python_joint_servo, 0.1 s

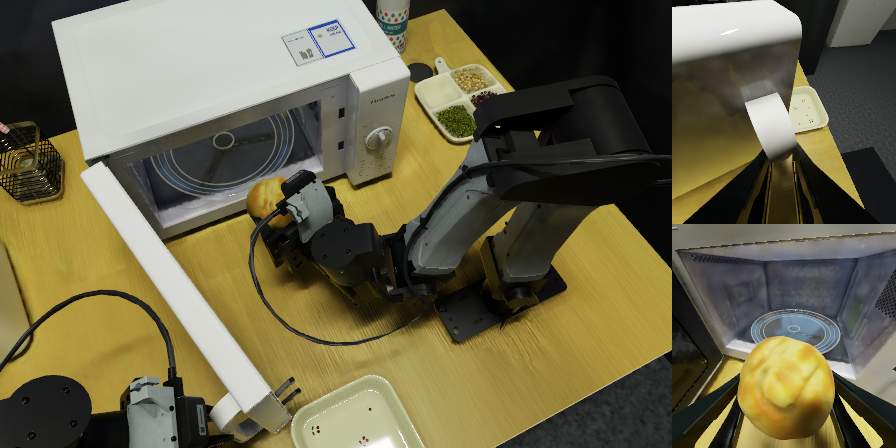R joints 71 91 17 57 52 12, 232 -60 119, 94 29 -18, 30 -95 2, 75. L joints -88 23 26 -39 10 6, -23 105 166, -15 -81 -57, -99 17 1, 23. Camera -133 16 716, 44 -20 -87, -42 -91 0
right.servo_j([1.232, 1.596, 0.300, 1.002, 0.912, 0.218])
right.gripper.move(0.075)
left.servo_j([-1.541, 0.396, 0.460, -0.677, 0.171, 0.101])
left.gripper.move(0.023)

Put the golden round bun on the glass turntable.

right.servo_j([1.201, 1.636, 0.313, 1.055, 0.919, 0.201])
right.gripper.move(0.073)
left.gripper.move(0.000)
